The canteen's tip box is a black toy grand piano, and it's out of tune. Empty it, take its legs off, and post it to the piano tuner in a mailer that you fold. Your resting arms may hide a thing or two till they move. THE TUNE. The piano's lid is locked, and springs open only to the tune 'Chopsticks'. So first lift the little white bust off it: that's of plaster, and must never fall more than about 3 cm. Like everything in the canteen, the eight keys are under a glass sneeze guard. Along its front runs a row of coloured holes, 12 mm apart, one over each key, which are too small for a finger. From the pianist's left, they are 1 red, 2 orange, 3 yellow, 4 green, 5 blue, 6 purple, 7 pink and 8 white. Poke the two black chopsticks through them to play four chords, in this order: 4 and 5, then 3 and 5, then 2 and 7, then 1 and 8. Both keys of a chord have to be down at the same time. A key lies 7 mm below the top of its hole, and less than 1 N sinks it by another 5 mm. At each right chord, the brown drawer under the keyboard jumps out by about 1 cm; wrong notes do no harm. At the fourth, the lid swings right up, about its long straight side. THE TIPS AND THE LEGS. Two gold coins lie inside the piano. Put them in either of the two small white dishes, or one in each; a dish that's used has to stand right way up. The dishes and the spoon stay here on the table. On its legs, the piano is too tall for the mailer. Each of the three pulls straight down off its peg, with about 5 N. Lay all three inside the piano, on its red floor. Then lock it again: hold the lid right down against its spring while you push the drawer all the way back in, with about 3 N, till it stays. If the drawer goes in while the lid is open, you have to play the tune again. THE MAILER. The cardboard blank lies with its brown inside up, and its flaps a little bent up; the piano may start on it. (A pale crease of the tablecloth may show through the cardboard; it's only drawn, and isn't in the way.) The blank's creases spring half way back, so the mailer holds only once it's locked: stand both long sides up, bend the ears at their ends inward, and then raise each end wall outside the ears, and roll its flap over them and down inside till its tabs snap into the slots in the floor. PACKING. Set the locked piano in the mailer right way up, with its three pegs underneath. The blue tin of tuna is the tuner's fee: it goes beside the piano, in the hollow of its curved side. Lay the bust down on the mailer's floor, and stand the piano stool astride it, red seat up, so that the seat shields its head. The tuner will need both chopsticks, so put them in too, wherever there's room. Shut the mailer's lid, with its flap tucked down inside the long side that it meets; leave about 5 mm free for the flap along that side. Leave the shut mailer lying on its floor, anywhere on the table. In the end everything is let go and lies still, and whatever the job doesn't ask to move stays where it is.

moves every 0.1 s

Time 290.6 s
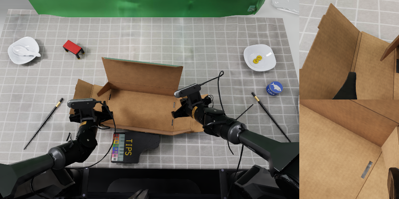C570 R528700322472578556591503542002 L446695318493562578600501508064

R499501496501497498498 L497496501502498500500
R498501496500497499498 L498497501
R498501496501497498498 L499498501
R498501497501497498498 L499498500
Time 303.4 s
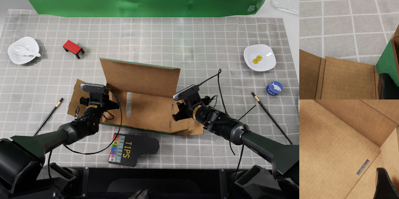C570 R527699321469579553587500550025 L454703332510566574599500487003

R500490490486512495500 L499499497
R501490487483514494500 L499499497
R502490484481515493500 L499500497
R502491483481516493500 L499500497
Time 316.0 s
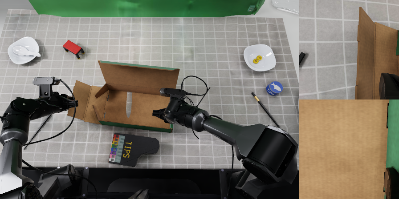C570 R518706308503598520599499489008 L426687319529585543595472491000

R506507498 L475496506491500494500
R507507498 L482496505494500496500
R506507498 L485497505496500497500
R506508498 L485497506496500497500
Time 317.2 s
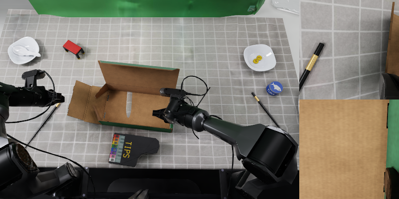C570 R518706308503598521599499489008 L417688321542587526590458495000

R506507498 L494495505
R506507498 L494495505
R506508498 L494495505
R507508498 L493495505
R507507498 L493495505
R506507498 L495496504
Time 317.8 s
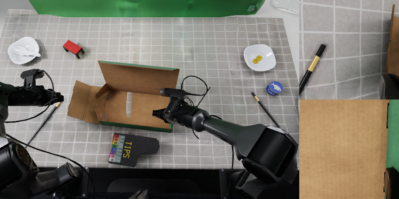C570 R518706308503598521599499489008 L417688321542587526591458495000

R506507498 L496497503
R506507498 L496498503
R506507498 L496498503
R506507498 L496497503
R506507498 L496497503
R506507498 L496498503
R506507498 L496497503
R506507498 L496497503
R506507498 L496497503
R506507498 L496497503
R505507496 L493510505500501497500
R503507495 L491524506498503493500
R503507495 L494530506496505489500
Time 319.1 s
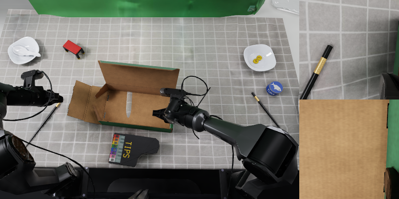C570 R518706308503598521599499489008 L415693322546586523589454494000

R504507495 L498528505496505487500
R504507496 L503521504497504488500
R504507496 L507517503498503490500
R504506496 L517510502499502492500
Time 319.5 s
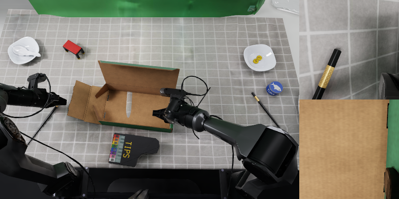C570 R518706308503598521599499489008 L415701322557581516582444493000

R504507496 L526504500499502492500
R504507496 L535501498499502493500
R504507496 L542501497498502494500
R504506496 L541493497499501496514
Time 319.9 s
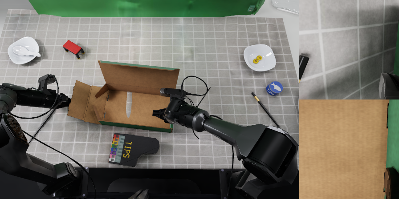C570 R518706308503598521599499489008 L423702321562577512578438491000

R504507495 L538485499500499498513
R504507495 L536480499501498499533
R504507496 L537478498501498499525
R504507496 L539483498500498499518
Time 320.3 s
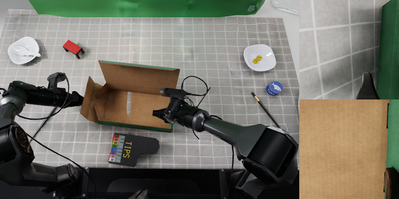C570 R518706308503598521599499489008 L436696320562577512578439490038

R504507496 L542487497500498498507
R503507495 L543492496500498501508
R503506495 L541496496501498505505
R504507496 L532498498502497512505
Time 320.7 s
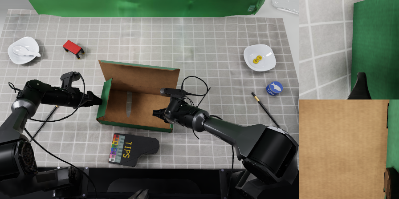C570 R518706308503598521599499489008 L447694319560579512580441489046

R504507496 L524499499503497517500
R504507496 L515501499503497521500
R503507495 L510502500503497523500
R503507496 L506501502504498523500
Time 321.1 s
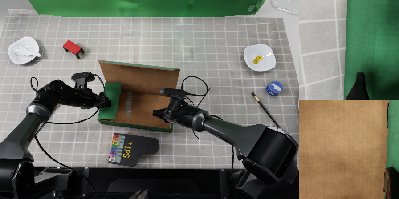C570 R518706308503598521599499489008 L454694318539591514592462489049

R504507496 L504501503505498523500
R504507496 L504501503505498523505
R504507496 L504501504506497522505
R503507495 L503506504505497519500
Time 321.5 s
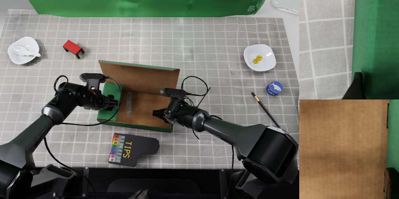C570 R518706308503598521599499489008 L456694317517597517598485488053

R503507495 L502512504505498517500
R504506496 L499516504503499510492
R504506496 L498516505503499505492
R504507496 L498516504
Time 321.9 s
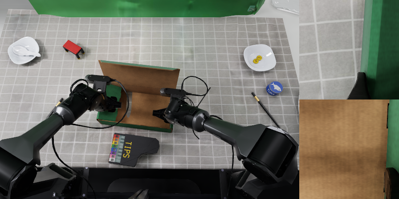C570 R518706308503598521599499489008 L455698317502598520599500488046

R503507496 L499512503
R504507495 L497509502501500499467
R503507495 L495508502501500499467
R504507496 L494508502501500499480
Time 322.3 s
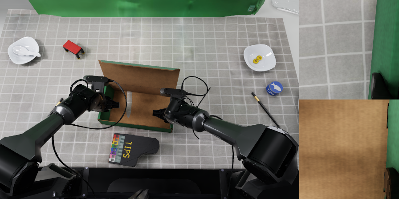C570 R518706308503598521599499489008 L453701318501598521599502489016

R504506496 L498508501
R504507496 L497509501
R503507495 L498509501
R503506495 L499508501500499499486
